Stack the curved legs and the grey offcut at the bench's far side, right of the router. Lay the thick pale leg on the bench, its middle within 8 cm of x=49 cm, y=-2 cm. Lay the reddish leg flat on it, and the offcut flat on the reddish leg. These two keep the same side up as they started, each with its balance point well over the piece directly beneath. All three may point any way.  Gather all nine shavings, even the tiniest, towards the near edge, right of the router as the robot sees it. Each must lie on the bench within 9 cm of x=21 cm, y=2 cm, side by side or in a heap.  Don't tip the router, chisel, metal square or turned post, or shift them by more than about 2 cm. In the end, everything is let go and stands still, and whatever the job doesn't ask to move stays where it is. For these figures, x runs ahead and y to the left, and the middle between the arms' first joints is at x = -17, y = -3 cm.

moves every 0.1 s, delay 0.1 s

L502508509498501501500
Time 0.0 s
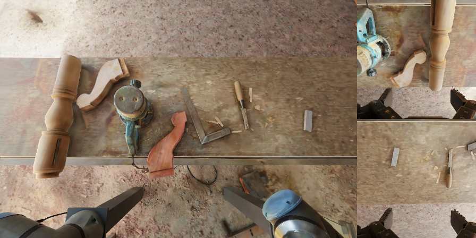C573 R621562280498588548400497501087 L391563278500588547400500500088

L504516517496502501500
L507529531493503502500
L508534537492504502500
L510543547490506502500
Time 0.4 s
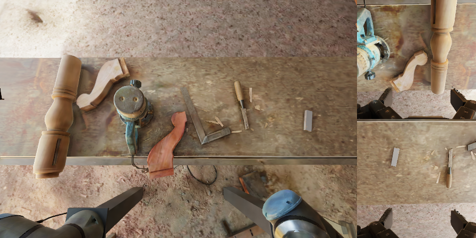C573 R621562280498588548400497501087 L392569285500591542400499503088

L511545551490506502500
L512550555489507502500
L512550556489506502500
L512551556488507502500
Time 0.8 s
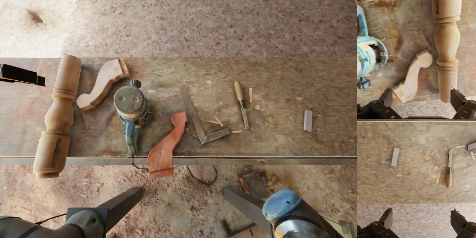C573 R621562280498588548400497501087 L396586303500596529401497511088

L512551556488507502500
L512553555488507501500
L511554553488507501500
L510558549488507501500
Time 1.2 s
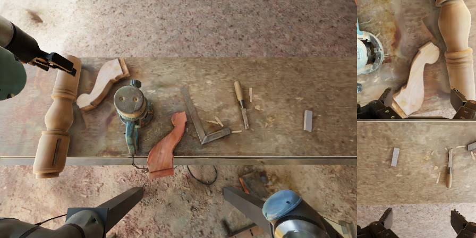C573 R621562280498588548400497501087 L400605323500599514402497520088

L510560545488507501500
L507558533491505500500
L505554524494504500500
L502544511497502500500
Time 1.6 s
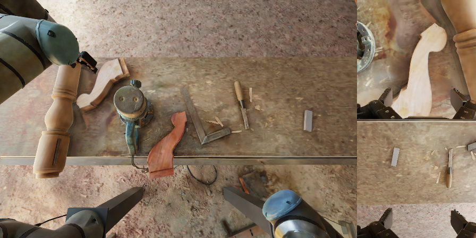C573 R621562280498588548400497501087 L404626337500600501404499528088

L501537506
L500520502
L500510500
hold
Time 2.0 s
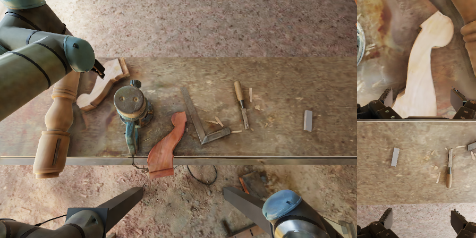C573 R621562280498588548400497501087 L404637339500600499404500529088

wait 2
L500515501
L501529502500499500500
L501545502
L501549501
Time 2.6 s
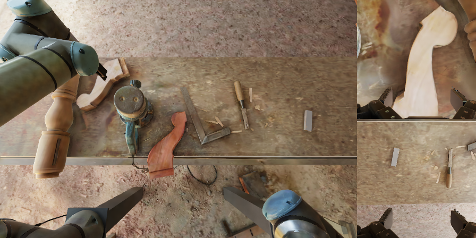C573 R621562280498588548400497501087 L404643340500600499404500528088

L500544500
L500536500
L500523500
L500518500
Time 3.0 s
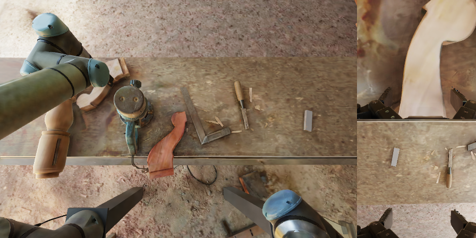C573 R621562280498588548400497501087 L404657340500600499404500528088

L500508500500499500460
L500505500500499500460
L500501500500500500460
L500501500500500500460
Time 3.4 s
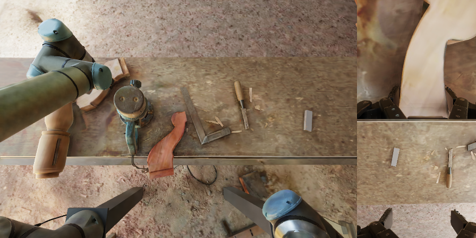C573 R621562280498588548400497501087 L404661340500600499404500527066

L500501500500500500460
L500501500500500500460
L500501500500500500460
hold
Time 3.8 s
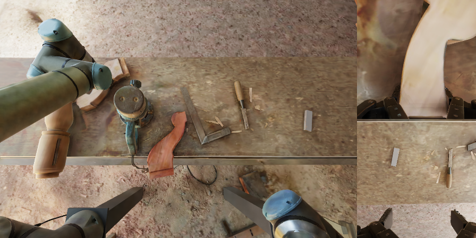C573 R621562280498588548400497501087 L404661340500600500404500527063

L500493500
L500485500
L500471500
L501462503
L501459503
L501460502
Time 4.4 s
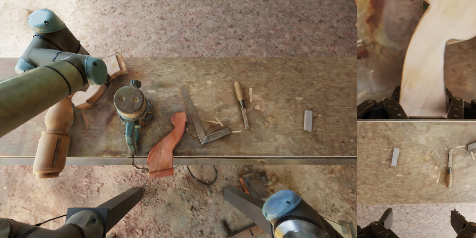C573 R621562280498588548400497501087 L404652339500600499404500527063

L500473502
L500486502
L500497502
L500498502
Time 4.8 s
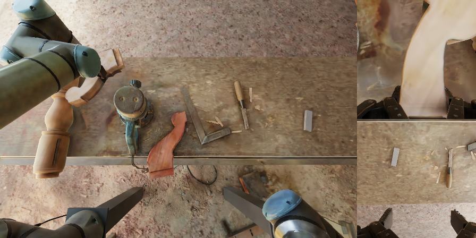C573 R621562280498588548400497501087 L404644340500600499404500527063

L500498502
L500498502
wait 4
L501486500
L501472500
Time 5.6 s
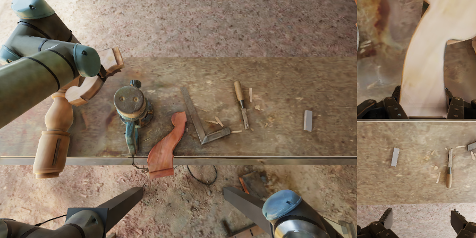C573 R621562280498588548400497501087 L404643340500600499404500527063

L511456501
L522451502
L543454506500508500490
L556461508500515500490
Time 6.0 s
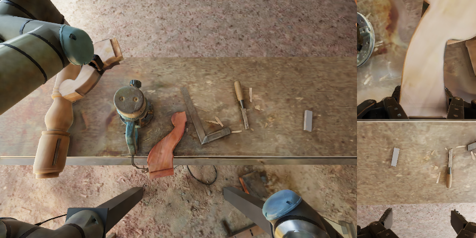C573 R621562280498588548400497501087 L411626341500600500404500529063

L569474509500521500490
L571482509500521500490
L574491509500522500490
L574493510500523500490
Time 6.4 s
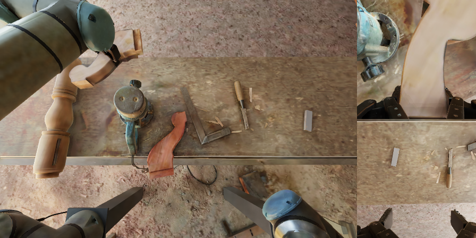C573 R621562280498588548400497501087 L432618344500600500413500550063

L575496509499523500490
L574496510499523500490
L574497509499522500490
L574497509500523500490
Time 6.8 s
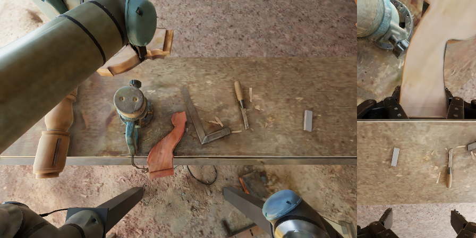C573 R621562280498588548400497501087 L459616348500600500431500572063

L574503509500523500490
L574510509500523501490
L568527509499522501490
L563538508499522501490
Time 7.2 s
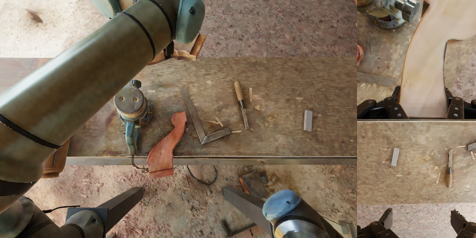C573 R621562280498588548400497501087 L485617352500600500454500589063

L547556506499521500490
L538564504500520500490
L519569501500512500490
L511568499500505501490
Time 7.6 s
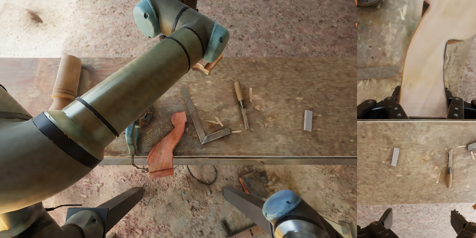C573 R621562280498588548400497501087 L502635354500600500478500597063

L502557498
L501547499
L500533499
L500526499
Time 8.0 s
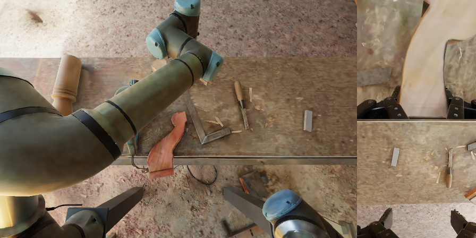C573 R621562280498588548400497501087 L503654354500600500480500598063

L499517498
L499514498
L499508498499500500522
L500506499499500500522
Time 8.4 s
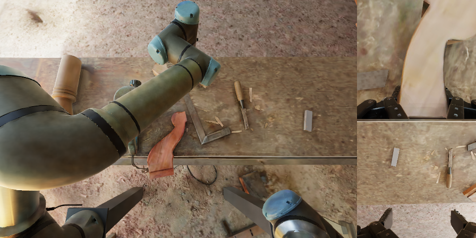C573 R621562280498588548400497501087 L503659354500600500480500598063

L500503498499500500522
L499503499500500500515
L499503498
L499503498
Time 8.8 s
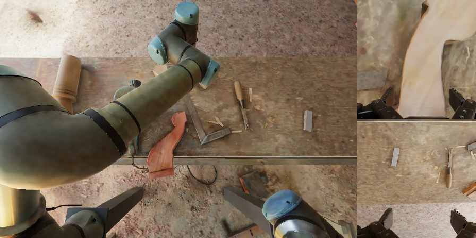C573 R621562280498588548400497501087 L504659354500600500480500598084

L499501499
L499502499
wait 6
R489505499499501501500 L500490499
R479510498498503501500 L500479499
R463518497496505502500 L498461499
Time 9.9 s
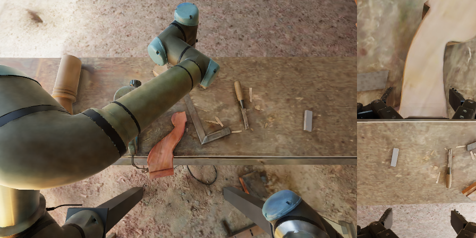C573 R619563280498588548400497502087 L503659354500600500480500598084

R456522496495506503500 L497451500
R444527495494507504500 L488441496
R439530494494508504500 L480437492
R433532494493508503500 L468437486500495500500
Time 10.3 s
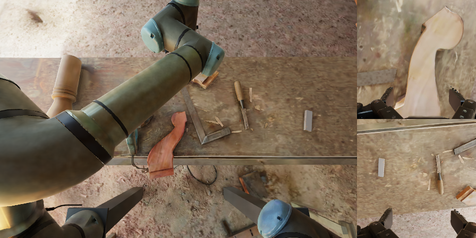C573 R602571278498591542401493510087 L500642353500600500480500598084

R433534494493509503500 L461443483500489500500
R432533494493509503500 L453450480500483500500
R433534494493509503500 L449453478500482500500
R433533494492509503500 L445459476500481500500
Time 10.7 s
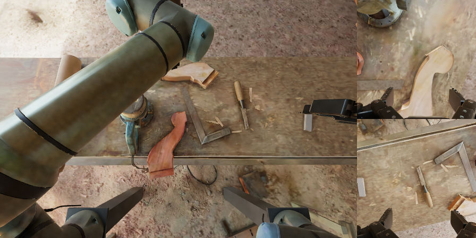C573 R578583276499594534403491522087 L486622347500600500467500594084

R432534494492509503500 L443461475500481500500
R432533494493509503500 L442465475500481500500
R433532494494509502500 L442465475500482500500
R433532494493510502500 L441466475500482500500
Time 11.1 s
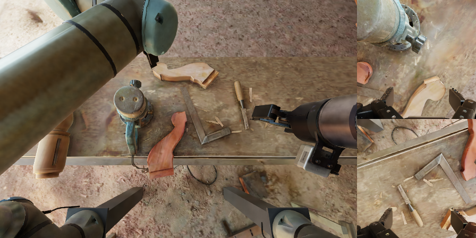C573 R554595274499597525406490534087 L466609338500600499446501584084

R432532494493510502500 L441465474501482500500
R432533495493510502500 L441465475501481500500
R433533495493509501500 L442465475501482500500
R433533495493509501500 L442465475500481500500
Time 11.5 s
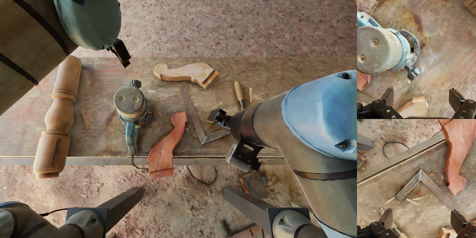C573 R530607272499599517411491546087 L445597329500600500428500570084

R433533494493509501500 L442466474500482500500
R433535493493510501500 L446469477500483500500
R435538494493510501500 L451472479500485500500
R439543494493510500500 L460476483500487500500
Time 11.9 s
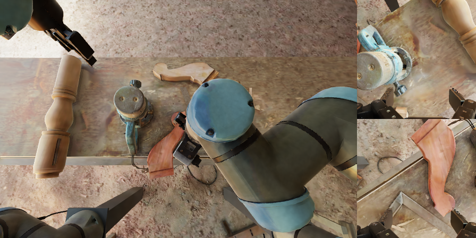C573 R506619270500600508418495557087 L425585320500600500415500552084

R444546495493509500500 L467480485500489500500
R458548496495507500500 L481488492500494500500
R469548497496504501500 L492494497
R485541498 L500498500
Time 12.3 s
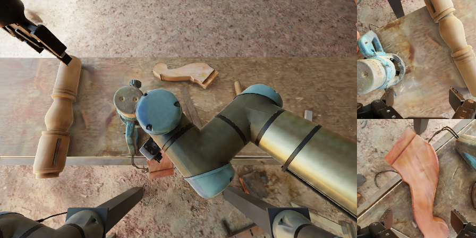C573 R488635268500600501424499565087 L414580315500600499409500542084

R493535498
R499519499
R500509499
hold
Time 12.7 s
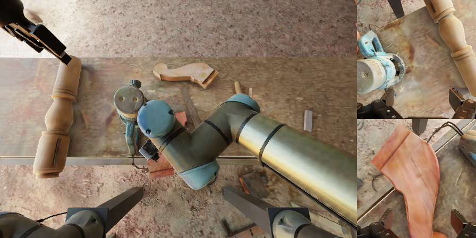C573 R485646268499600500425500566087 L414579315500600499409500542084

hold
R500512500500501499500
R500523500
R500534501
R500536500
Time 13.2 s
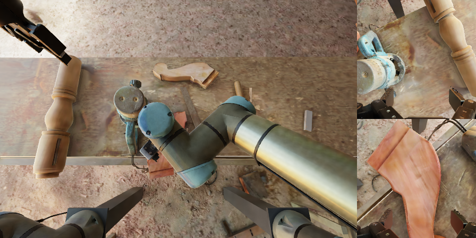C573 R485650268500600500425500566087 L414579315500600499409500542084

R500532500
R501525500
R500516500
R500513500
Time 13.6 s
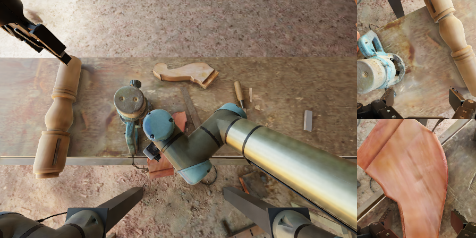C573 R485661268500600500425500566087 L414579315500600499409500542084

R500507500500501500460
R501504500500501500460
R501501500500500500460
R500500500500500500460
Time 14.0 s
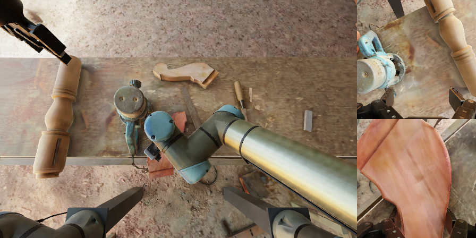C573 R485663268500600500426500567068 L414579315500600499409500542084

R500498500500500500460
R500499500500500500460
hold
hold
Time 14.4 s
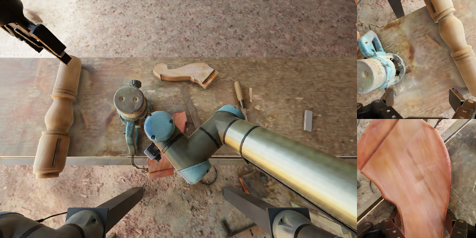C573 R485663268500600499426501567068 L414579315500600499409500542084

R500489501
R500479501
R499466501
R500462501
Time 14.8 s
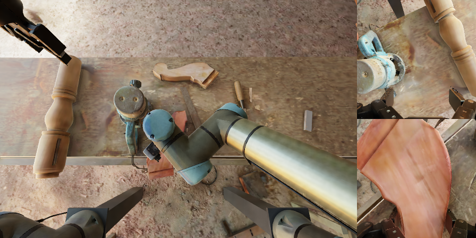C573 R485658268500600499426501567068 L414579315500600499409500542084

R500473501
R500488501
hold
hold
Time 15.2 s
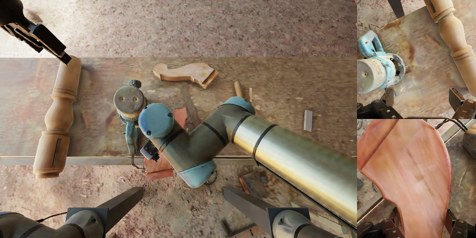C573 R485650268500600500426500567068 L414579315500600499409500542084

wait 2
R503494511500496500490
R507488521500492500490
R513486541500480500490
R517488551500471500490
R520491565500462500490
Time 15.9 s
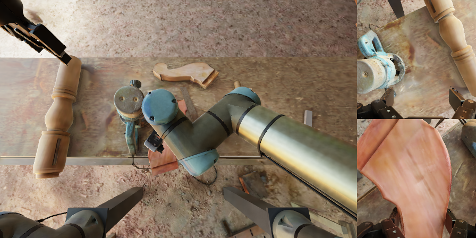C573 R488646277500600499416500555068 L414579315500600499409500542084

R522493568500459500490
R523495572500457500490
R524495572500457500490
R524495572500457500490
